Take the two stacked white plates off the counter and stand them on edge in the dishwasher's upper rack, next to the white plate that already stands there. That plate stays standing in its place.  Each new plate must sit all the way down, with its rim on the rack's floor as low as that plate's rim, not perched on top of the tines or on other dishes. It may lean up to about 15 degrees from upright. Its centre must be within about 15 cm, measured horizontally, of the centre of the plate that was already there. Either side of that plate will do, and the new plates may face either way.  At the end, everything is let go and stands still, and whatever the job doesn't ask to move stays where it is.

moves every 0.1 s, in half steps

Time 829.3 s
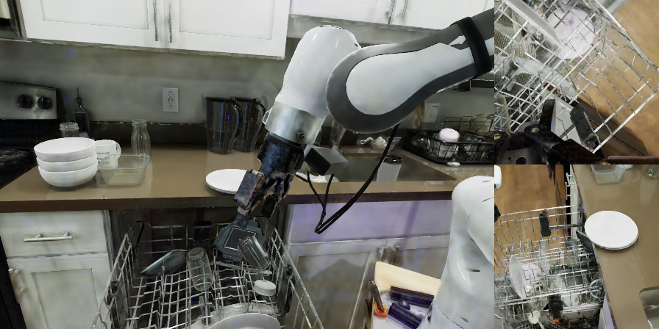C519 R507569363471595492445476420089e637477339

R494500516504498496460
R489500534510498492460
R472500583524494480460
R455498629537490471460
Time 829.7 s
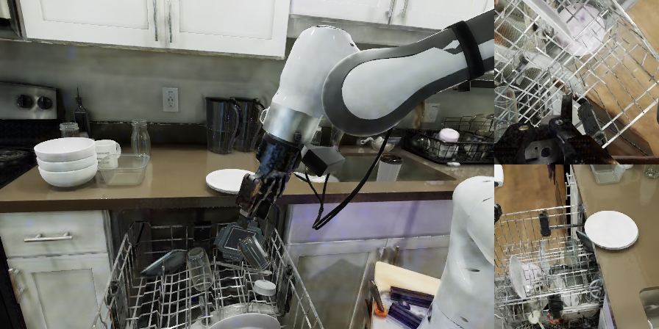C519 R507570369474597498446484417061e634476339

R441500659545488461460
R431504669545490457470
R425510671545490455481
R423514670545490457490
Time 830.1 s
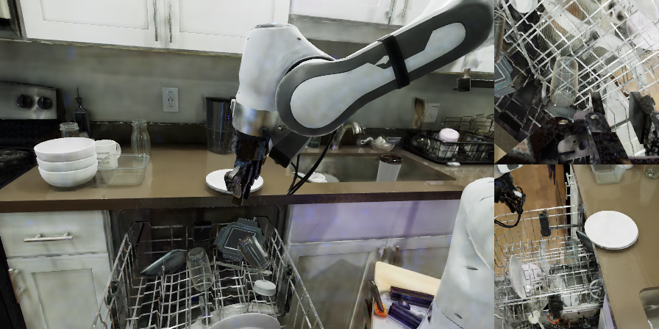C519 R501570393492597522452515414026e615473344

R425518673545490457500
R427520673543492459500
R433526673543492461500
R435530673541494465500
